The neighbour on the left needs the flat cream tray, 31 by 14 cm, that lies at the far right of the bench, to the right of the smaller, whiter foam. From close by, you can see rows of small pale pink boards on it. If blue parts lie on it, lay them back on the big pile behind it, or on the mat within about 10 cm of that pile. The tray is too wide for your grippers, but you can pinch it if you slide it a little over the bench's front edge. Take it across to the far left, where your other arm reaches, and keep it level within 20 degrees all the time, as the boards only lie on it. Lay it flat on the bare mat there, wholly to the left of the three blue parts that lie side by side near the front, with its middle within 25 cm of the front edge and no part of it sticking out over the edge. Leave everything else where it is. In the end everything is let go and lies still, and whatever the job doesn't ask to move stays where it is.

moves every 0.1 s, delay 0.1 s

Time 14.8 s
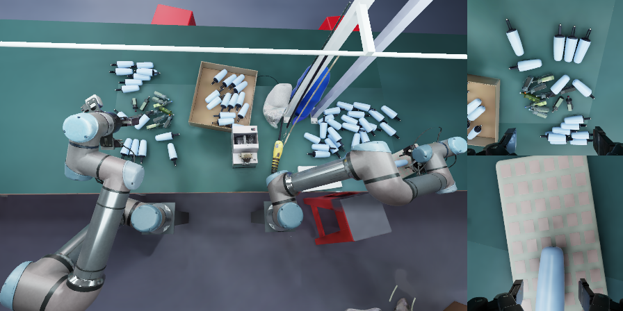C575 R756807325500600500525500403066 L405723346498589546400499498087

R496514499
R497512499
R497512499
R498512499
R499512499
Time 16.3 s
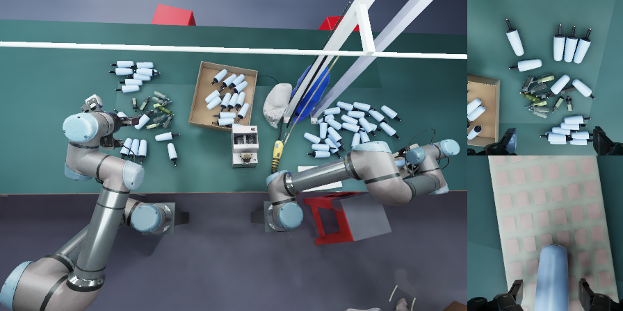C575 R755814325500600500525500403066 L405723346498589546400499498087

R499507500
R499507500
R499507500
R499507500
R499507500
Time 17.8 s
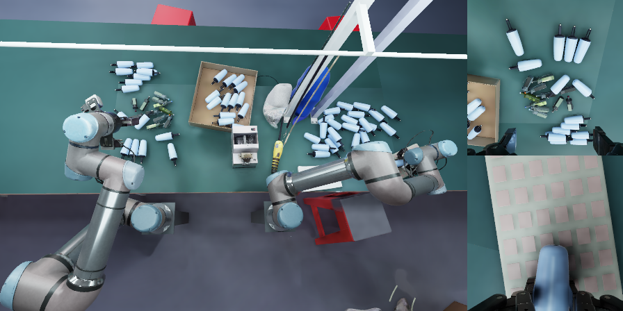C575 R755817325500600500525500403038 L405723346498589546400499498087

R500500499500500500462
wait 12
R500495500
R500489500
R497485503500499500490
R495481506500497500490
R493483511500494499490
R490487515500492499490
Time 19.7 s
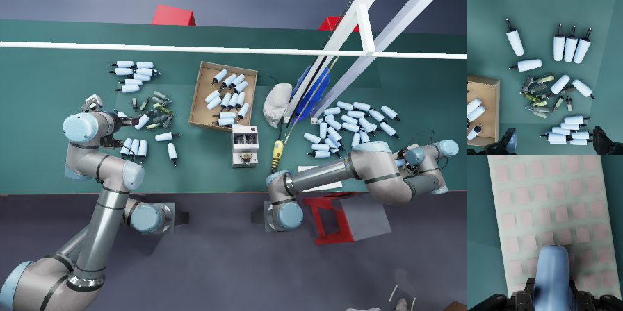C575 R754815326499600500526500403038 L405723346498589546400499498087

R489492517500491499490
R487495518500491500490
R486497519500490500490
R487497518500490500490
R486498519500490500490
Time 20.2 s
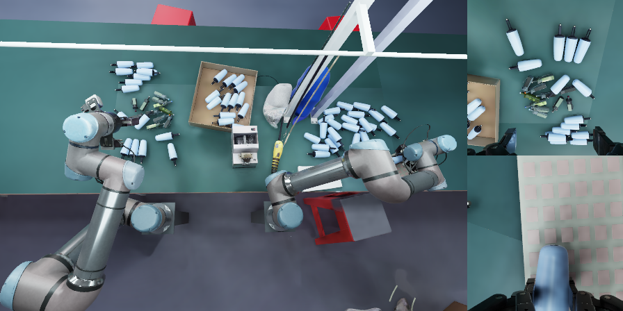C575 R751813330499600500535500406038 L405723346498589546400499498087

R486498519500490499490
R486498519500490499490
R486498519500490499490
R486498520500490499490
R487498519500490499490
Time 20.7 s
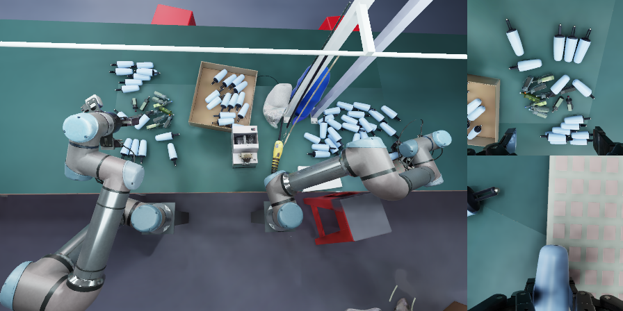C575 R746814336499600500544500410038 L405723346498589546400499498087

R487498519500490500490
R486498519500490500490
R487498519500490500490
R486499519500490500490
R486499519500490500490
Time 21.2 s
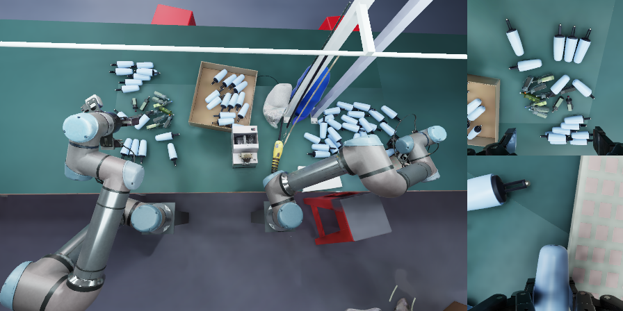C575 R742814341499600500553500415038 L405723346498589546400499498087

R486499519500490499490
R486498519500490499490
R486498519500490499490
R486498519500490499490
R490498514500492499490
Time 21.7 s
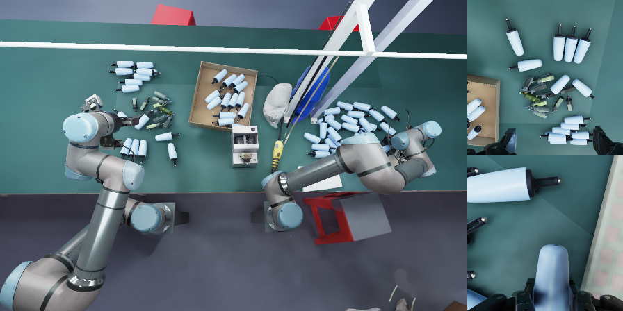C575 R738814347499600500561500421038 L405723346498589546400499498087

R491499513500493500490
R492501512500494500490
R492502512500494500490
R492503512500494500490
R493503509500495500490
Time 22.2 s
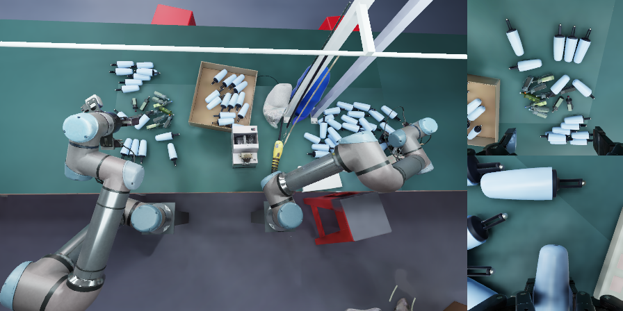C575 R735814351499600500567500426038 L405723346498589546400499498087

R495505506500497500490
R497507504
R498508502
R498509502
R499508501
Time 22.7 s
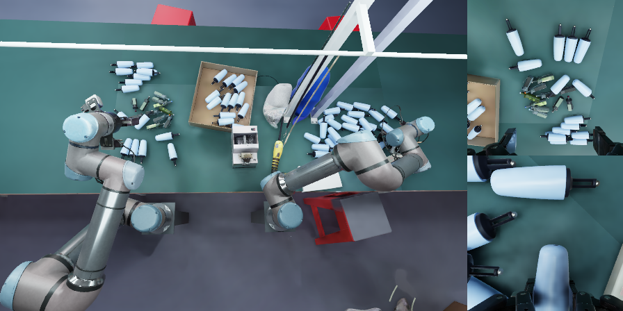C575 R733816353499600500569500428038 L405723346498589546400499498087

R499508501
R499507501
R499507501500499500490
R499505501
R500504501
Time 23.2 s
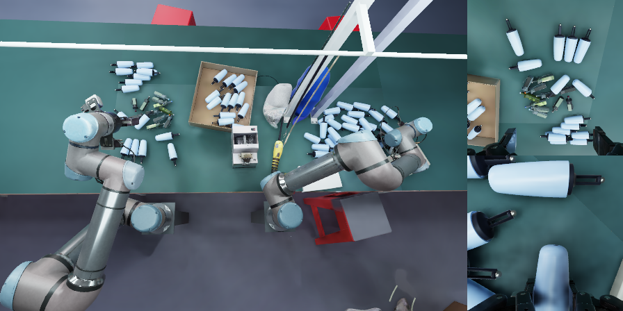C575 R733819353499600500570500428038 L405723346498589546400499498087

R500504501
R500504500
R500504500
R500504500
R500504500
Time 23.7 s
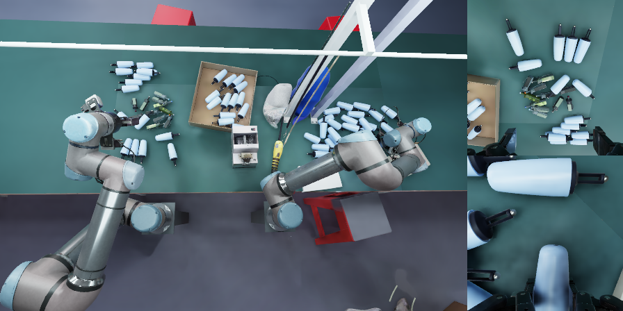C575 R733820353499600500570500429038 L405723346498589546400499498087

R500504500
R500503500
R500503500
R500504500
R500504500
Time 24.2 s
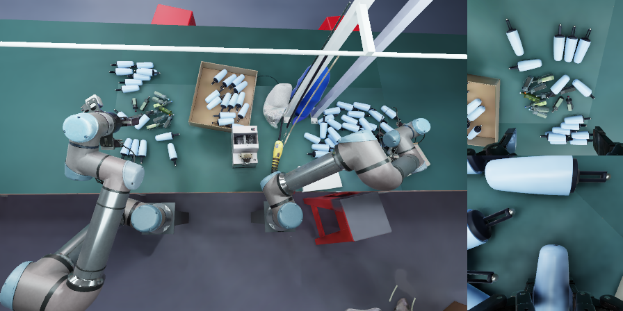C575 R733821353499600500570500429038 L405723346498589546400499498087

R500504500
R499503500
hold
hold
hold
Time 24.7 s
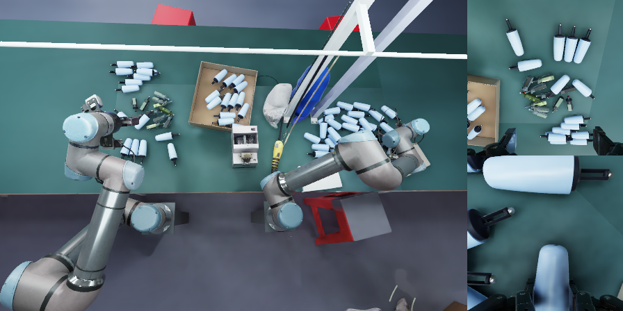C575 R733822353499600500570500429038 L405723346498589546400499498087

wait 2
R500500500500500499518
R500500500500500499518
R500499500500500499518
R500499500500500500518
R500488500500500500517
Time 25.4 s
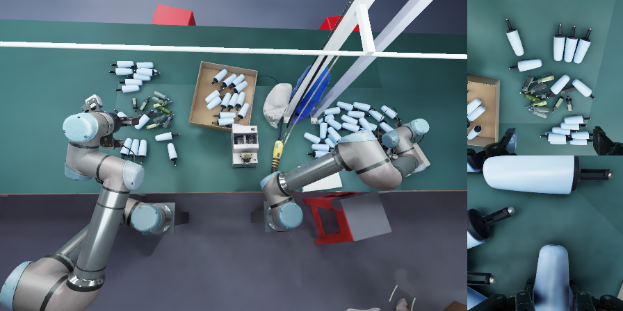C575 R733822353500600500570500429046 L405723346498589546400499498087

R500477500
R500458501500500500531
R501441501500500499531
R501439501500500500532
R500440500500500500532
